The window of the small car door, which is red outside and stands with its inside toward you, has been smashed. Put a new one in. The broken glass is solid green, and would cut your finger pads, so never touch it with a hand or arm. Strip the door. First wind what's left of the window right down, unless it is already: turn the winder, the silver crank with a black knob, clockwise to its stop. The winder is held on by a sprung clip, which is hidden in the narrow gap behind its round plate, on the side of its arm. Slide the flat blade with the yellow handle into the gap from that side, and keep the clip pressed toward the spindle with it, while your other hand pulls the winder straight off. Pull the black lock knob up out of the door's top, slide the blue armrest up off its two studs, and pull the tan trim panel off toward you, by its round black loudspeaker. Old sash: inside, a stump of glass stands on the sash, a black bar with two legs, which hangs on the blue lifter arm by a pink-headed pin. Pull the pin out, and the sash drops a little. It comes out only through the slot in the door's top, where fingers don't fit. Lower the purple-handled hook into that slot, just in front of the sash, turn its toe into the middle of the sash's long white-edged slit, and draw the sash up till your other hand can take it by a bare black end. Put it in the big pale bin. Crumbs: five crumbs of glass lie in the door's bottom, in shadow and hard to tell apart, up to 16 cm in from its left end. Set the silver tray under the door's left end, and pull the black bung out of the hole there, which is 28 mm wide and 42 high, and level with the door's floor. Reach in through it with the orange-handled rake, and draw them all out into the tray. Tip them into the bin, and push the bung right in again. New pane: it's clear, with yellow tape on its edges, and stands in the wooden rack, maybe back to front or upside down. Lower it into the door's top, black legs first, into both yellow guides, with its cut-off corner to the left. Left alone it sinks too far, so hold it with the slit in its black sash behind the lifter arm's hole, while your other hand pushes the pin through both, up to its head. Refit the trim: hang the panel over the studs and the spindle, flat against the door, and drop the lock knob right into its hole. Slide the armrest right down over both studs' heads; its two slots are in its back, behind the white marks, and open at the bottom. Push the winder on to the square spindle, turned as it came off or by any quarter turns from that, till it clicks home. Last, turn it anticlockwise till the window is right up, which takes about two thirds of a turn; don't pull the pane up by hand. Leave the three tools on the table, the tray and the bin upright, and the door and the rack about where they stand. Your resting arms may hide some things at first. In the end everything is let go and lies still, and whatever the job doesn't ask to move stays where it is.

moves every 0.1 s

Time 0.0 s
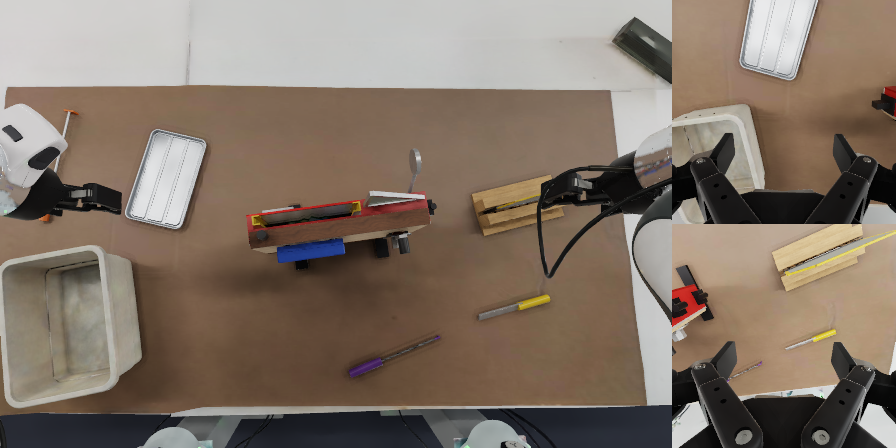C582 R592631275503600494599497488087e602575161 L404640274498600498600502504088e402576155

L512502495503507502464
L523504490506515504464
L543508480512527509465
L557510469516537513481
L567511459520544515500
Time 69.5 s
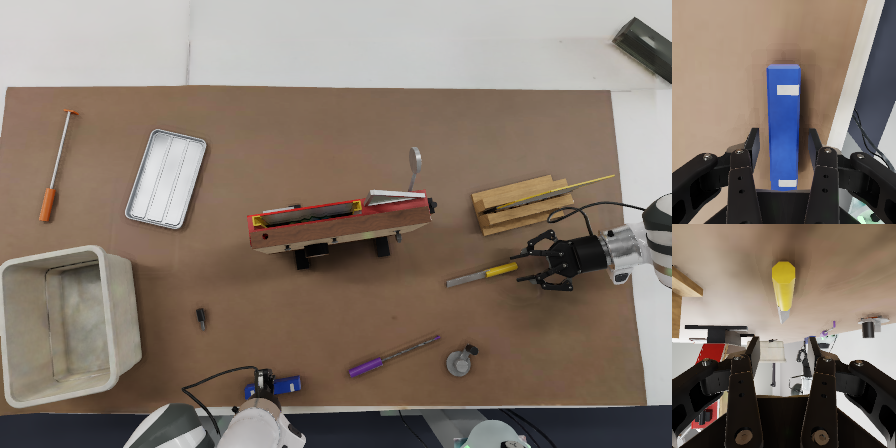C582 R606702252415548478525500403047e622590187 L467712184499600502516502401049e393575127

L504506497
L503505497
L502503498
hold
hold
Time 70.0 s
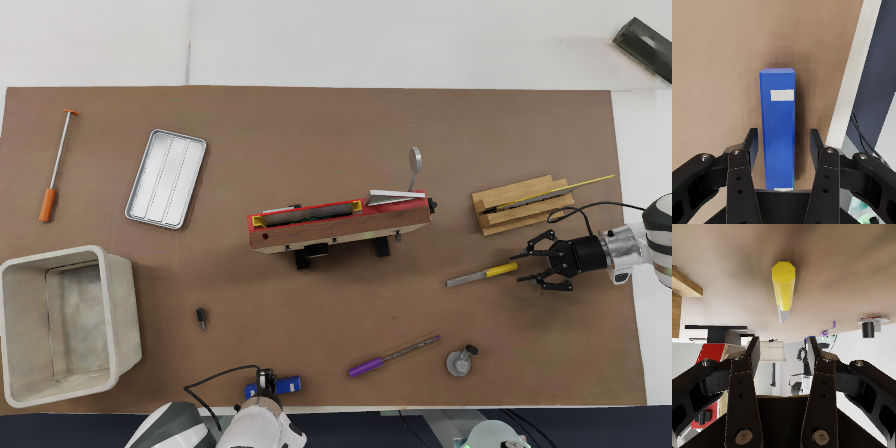C582 R606702252415548478525500403047e622590187 L468714183499600500515501401050e394574129

L501498501
L501498501
L501498501
L501498501
L501498501
L500498501
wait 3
L499486499
L500472499
L504459510507508504530
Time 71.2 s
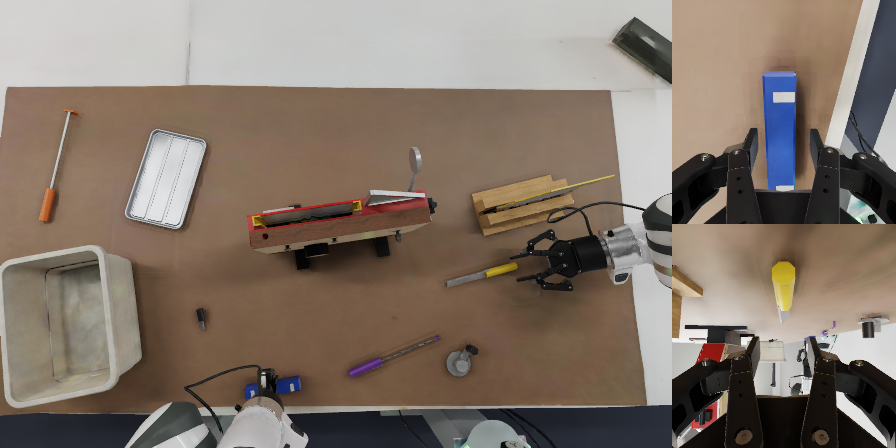C582 R606702252415548478525500403047e622590187 L469711183499600500515500401050e394575128

L508450521514515507530
L513457539525526513529
L515467554533533519516
L517478563537536523500
L520485566537535525500
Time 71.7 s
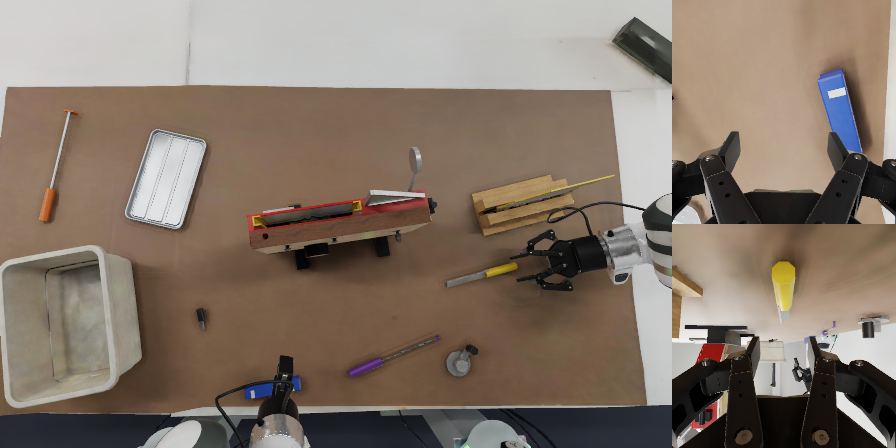C582 R606702252415548478525500403047e622590187 L474696199488592537474533409080e395575122

L525490567536533528500
L531492567535532529500
L533493567533529533500
L535492568533526536500
L537491568532522538500
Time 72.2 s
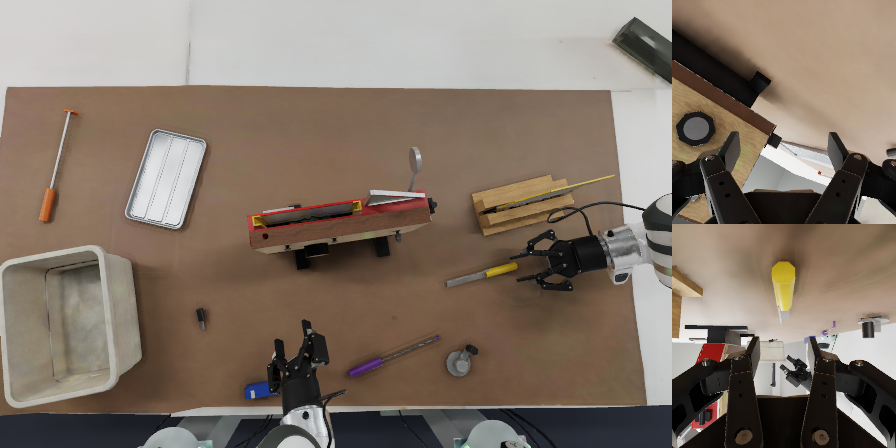C582 R606702252415548478525500403047e622590187 L480689224478556580424541450080e413575134

L540492567532520538500
L541495564531517538500
L540498562530516538500
L535501552524513533500e547538573
L531501542520511527500e538534552
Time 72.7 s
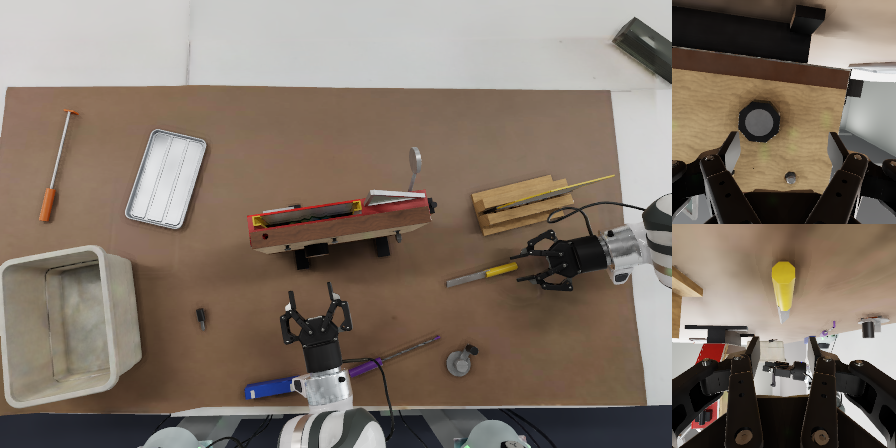C582 R606702252415548478525500403047e622590187 L489686247480511597403509479080e429583163

L524498526513508516500
L519493513509506508500
L515489504506504502500
L513487502505504500500
L512489502504504500500
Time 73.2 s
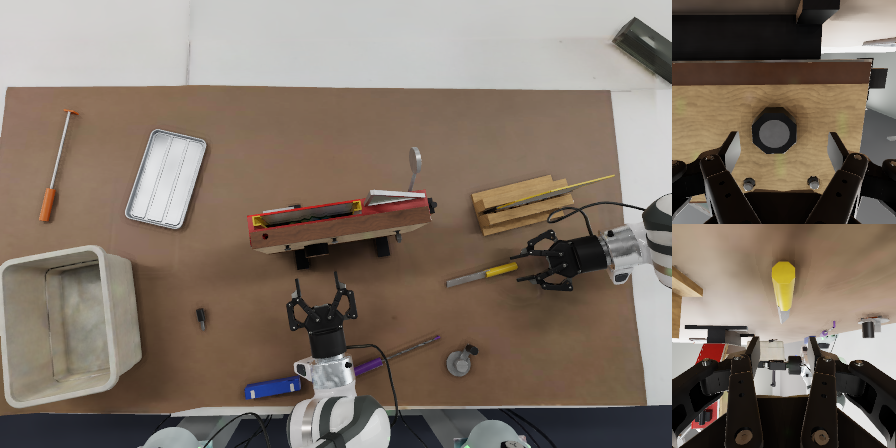C582 R606702252415548478525500403047e622590187 L492687251482503598402499482080e434588170

L510491502504504500500
L507493501503503499500
L504496501
L502498500
hold
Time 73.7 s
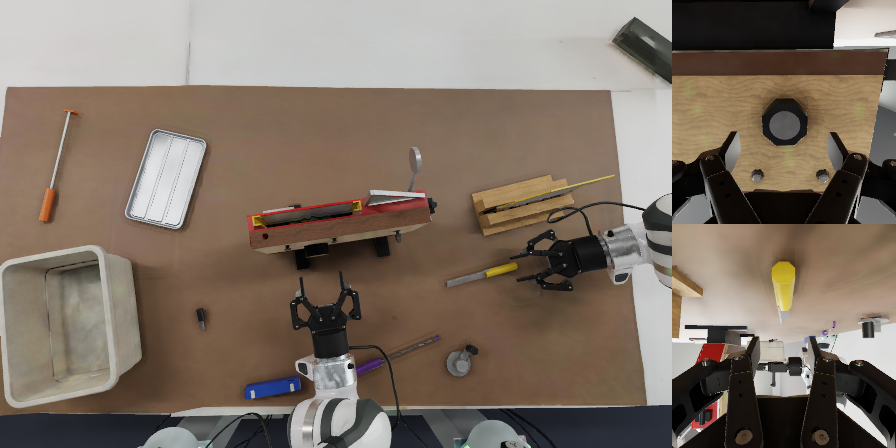C582 R606702252415548478525500403047e622590187 L494685251485500599401499485080e434588170

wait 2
L498500506
L498499512
L497499517
L497501519
L497503520
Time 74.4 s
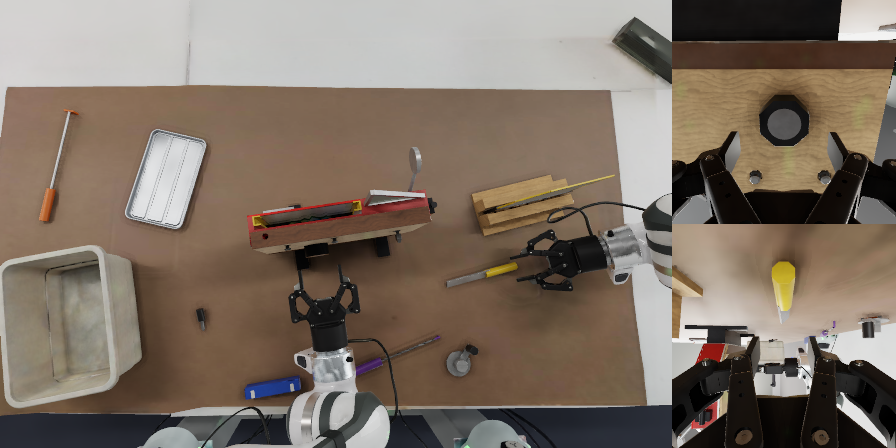C582 R606702252415548478525500403047e622590187 L494683256485498599401500485080e434589170

L497504521
L497505521
L497506520497500500500
L498507518497500500500
L499507516497500500500
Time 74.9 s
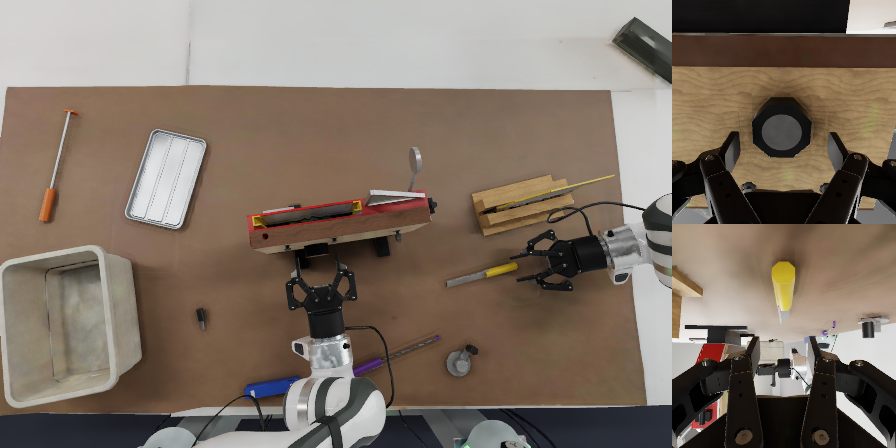C582 R606702252415548478525500403047e622590187 L492682262485497599401501485080e433589172

L500508512497500500500
L501509508497500501500
L502510505496500501500
L502510504496500501500
L502510504496500501460
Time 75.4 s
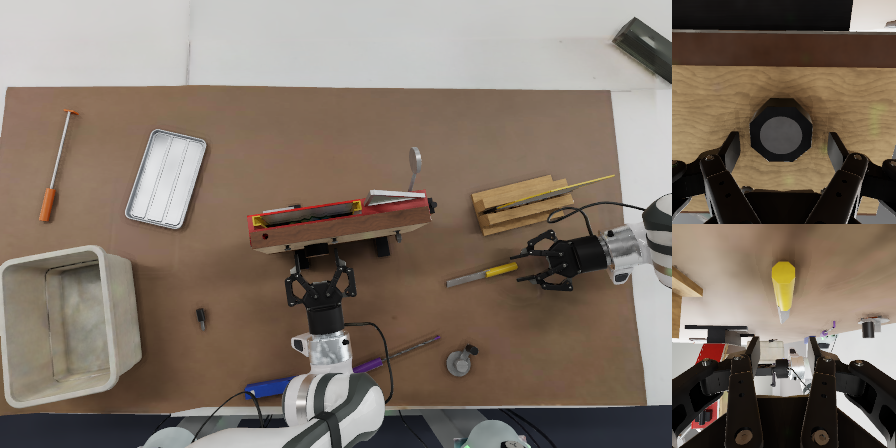C582 R606702252415548478525500403047e622590187 L492682263485497599401501485079e433589172

L502510504497500501460
L501508504497500501460
L501506503498500501460
L501505502498500501460
L501505502498500501460
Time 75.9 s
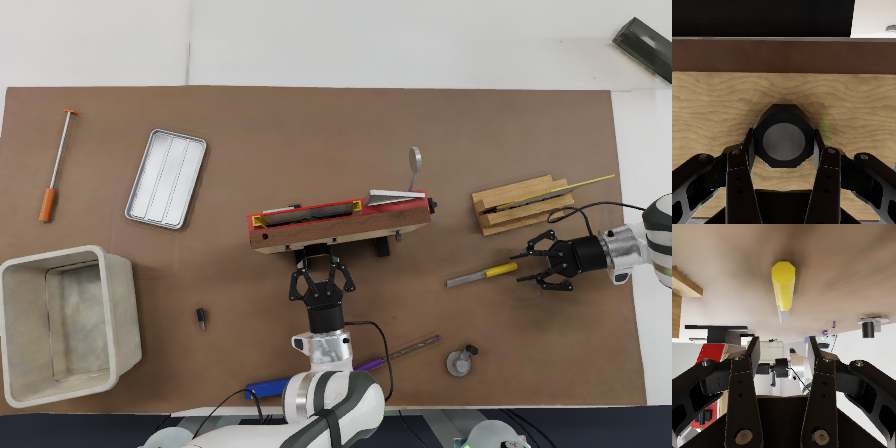C582 R606702252415548478525500403047e622590187 L492683264485499599401500485051e433589173

L501505502498500501460
L501505502
L501505502
L501505502
L501505502
L501505502
L501505502
L501505502
L501505502
L501505502
L501505502
L501505502
L501505502
L501505502
L501505502
L501505502
L501505502
L501505502
L501503501
L501502500499500500490
L501501500
L501500499
L501499498
L501498497
L501498495
L501498494
L502498492
L502498490
L502498488
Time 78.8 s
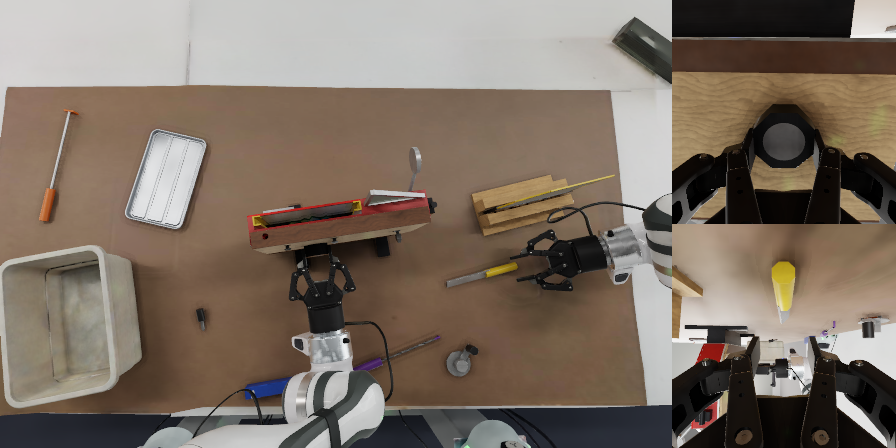C582 R606702252415548478525500403047e622590187 L492683264485499599401500485051e432589173

L502498486
L502498484
L502498482
L503498480
L503498477
L503498474
L503499473
L503499472
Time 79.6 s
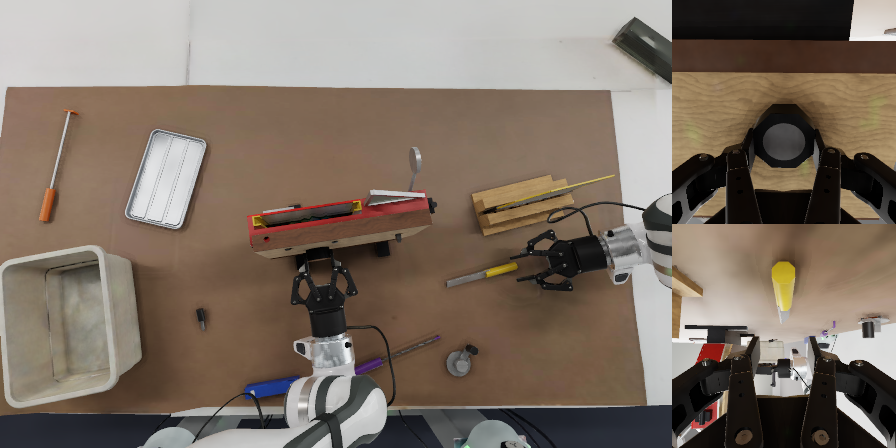C582 R606702252415548478525500403047e622590187 L493683262485500599401501485051e432589173

L501497473
L502497467
L503496461
L503496456
L504497452
